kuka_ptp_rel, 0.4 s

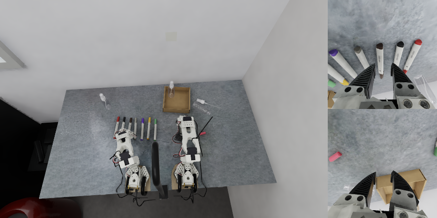R joints -4 -10 24 62 71, 212 -106 86, 29 1 -96, 35 93 11, 24. L joints -24 -14 52 30 66, 189 178 40, 38 10 -92, 12 98 16, 24. Camera -135 -18 891, 48 0 -88, -4 -100 -2

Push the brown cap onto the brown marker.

R: GRIP(23.5)
L: PTP_REL {A1 0.13, A2 -6.06, A3 -4.69, A4 10.71, A5 0.11}
L: GRIP(24.2)
